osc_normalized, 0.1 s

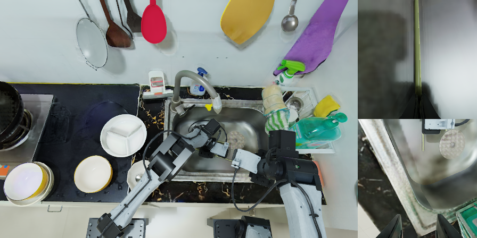R 203 -256 327, 23 -3 -97, 92 -31 23, 31. L 336 -166 14, -15 -41 -90, -95 33 1, 5. Camera 63 14 1003, 43 -1 -90, 1 -100 1

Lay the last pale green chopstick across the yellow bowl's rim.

[0.000, 0.000, 0.000, 0.000, 0.000, 0.000, 0.35, 0.002, -0.001, 0.062, 0.000, 0.000, 0.000, 1.00]
